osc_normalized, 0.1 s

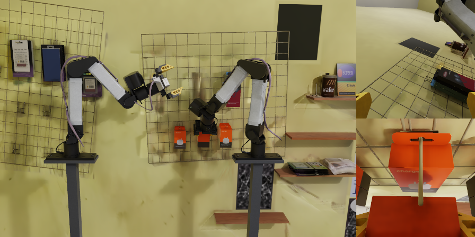R 249 -193 238, 74 2 -67, 3 -100 0, 55. L 112 -43 530, 11 -91 40, -22 -42 -88, 94. Camera -1370 -4 667, 98 -4 -21, -3 -100 1

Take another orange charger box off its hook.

[0.000, 0.000, 0.000, 0.003, 0.003, 0.002, 0.05, 0.000, 0.000, 0.000, 0.000, 0.000, 0.000, -1.00]
